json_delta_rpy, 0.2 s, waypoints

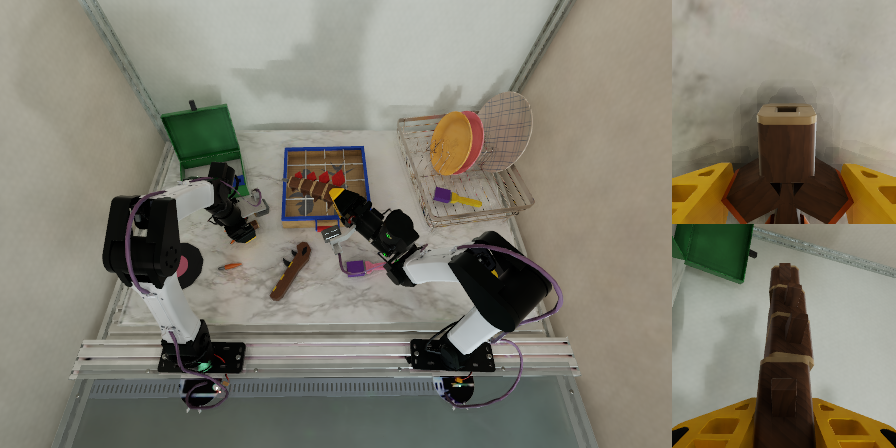R 328 -15 230, 67 73 14, -28 7 96, 22. L 359 245 19, 13 -22 -97, -87 -50 0, 53. Camera -116 -2 854, 51 -2 -86, -1 -100 2

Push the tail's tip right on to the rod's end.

{"right": {"position": {"x": -9.3, "y": -5.1, "z": -6.9}, "rotation": {"roll": 9.9, "pitch": 17.6, "yaw": 2.5}, "grip": 0.00}, "left": {"position": {"x": -3.7, "y": -18.3, "z": 57.8}, "rotation": {"roll": -0.7, "pitch": -4.6, "yaw": -6.5}, "grip": 0.13}}
